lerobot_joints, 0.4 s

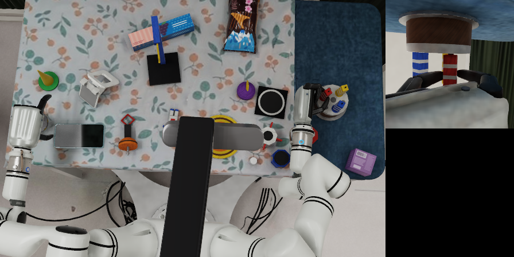R joints 48 -105 -22 -65 -28 93 -94, 470 -404 71, 39 -88 -26, 91 41 -4, 17, tips -4 82 128, -2 123 134, -12 91 82, -30 90 78, -49 95 76. L joints -8 -67 0 -90 86 83 9, 350 408 132, 44 -40 -80, 88 1 48, 105, tips 14 36 132, 14 156 141, 22 87 83, 39 88 76, 57 95 71. Camera 70 -19 1449, 20 1 -98, 5 -100 0
{"right_j1.pos": 47.7, "right_j2.pos": -105.3, "right_j3.pos": -22.1, "right_j4.pos": -65.1, "right_j5.pos": -28.1, "right_j6.pos": 93.5, "right_j7.pos": -94.2, "right_grip.pos": 16, "right_thumb_x.pos": -3.8, "right_thumb_y.pos": 82.1, "right_thumb_z.pos": 127.6, "right_index_x.pos": -1.8, "right_index_y.pos": 123.2, "right_index_z.pos": 134.1, "right_middle_x.pos": -11.7, "right_middle_y.pos": 90.8, "right_middle_z.pos": 82.0, "right_ring_x.pos": -29.8, "right_ring_y.pos": 90.2, "right_ring_z.pos": 78.1, "right_little_x.pos": -49.0, "right_little_y.pos": 95.4, "right_little_z.pos": 76.0, "left_j1.pos": -7.7, "left_j2.pos": -67.2, "left_j3.pos": 0.5, "left_j4.pos": -89.6, "left_j5.pos": 85.6, "left_j6.pos": 82.5, "left_j7.pos": 8.7, "left_grip.pos": 100, "left_thumb_x.pos": 14.4, "left_thumb_y.pos": 36.0, "left_thumb_z.pos": 132.2, "left_index_x.pos": 14.3, "left_index_y.pos": 156.5, "left_index_z.pos": 141.0, "left_middle_x.pos": 21.5, "left_middle_y.pos": 87.0, "left_middle_z.pos": 83.2, "left_ring_x.pos": 38.6, "left_ring_y.pos": 88.2, "left_ring_z.pos": 76.2, "left_little_x.pos": 56.6, "left_little_y.pos": 94.5, "left_little_z.pos": 71.1}

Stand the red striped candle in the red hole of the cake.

{"right_j1.pos": 47.7, "right_j2.pos": -105.4, "right_j3.pos": -22.1, "right_j4.pos": -65.2, "right_j5.pos": -28.1, "right_j6.pos": 93.6, "right_j7.pos": -94.2, "right_grip.pos": 46, "right_thumb_x.pos": -3.4, "right_thumb_y.pos": 71.6, "right_thumb_z.pos": 130.4, "right_index_x.pos": -2.2, "right_index_y.pos": 131.2, "right_index_z.pos": 136.7, "right_middle_x.pos": -11.7, "right_middle_y.pos": 90.8, "right_middle_z.pos": 81.9, "right_ring_x.pos": -29.8, "right_ring_y.pos": 90.2, "right_ring_z.pos": 78.1, "right_little_x.pos": -49.0, "right_little_y.pos": 95.4, "right_little_z.pos": 76.0, "left_j1.pos": -7.7, "left_j2.pos": -67.2, "left_j3.pos": 0.5, "left_j4.pos": -89.6, "left_j5.pos": 85.6, "left_j6.pos": 82.5, "left_j7.pos": 8.7, "left_grip.pos": 100, "left_thumb_x.pos": 14.3, "left_thumb_y.pos": 36.0, "left_thumb_z.pos": 132.1, "left_index_x.pos": 14.3, "left_index_y.pos": 156.5, "left_index_z.pos": 141.0, "left_middle_x.pos": 21.5, "left_middle_y.pos": 87.0, "left_middle_z.pos": 83.2, "left_ring_x.pos": 38.6, "left_ring_y.pos": 88.2, "left_ring_z.pos": 76.2, "left_little_x.pos": 56.6, "left_little_y.pos": 94.5, "left_little_z.pos": 71.1}
